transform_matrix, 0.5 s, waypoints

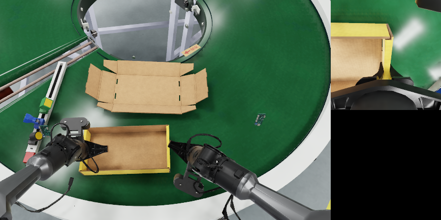R 255 -124 113, 40 0 -92, -40 -90 -17, 30. L 298 210 29, 34 1 -94, -4 100 -1, 9. Camera -2 2 850, 48 -6 -88, -2 -100 5
right matrix: 0.826 -0.396 0.402 0.255 -0.431 -0.902 -0.003 -0.124 0.364 -0.171 -0.916 0.113; gripper: 0.030
left matrix: -0.940 -0.042 0.337 0.298 -0.041 0.999 0.009 0.210 -0.337 -0.005 -0.941 0.029; gripper: 0.009

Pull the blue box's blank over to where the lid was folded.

right matrix: 0.495 -0.764 0.414 0.271 -0.849 -0.527 0.042 -0.124 0.187 -0.372 -0.909 0.122
left matrix: -0.896 -0.017 0.444 0.324 -0.024 1.000 -0.009 0.217 -0.444 -0.018 -0.896 0.099; gripper: 0.000
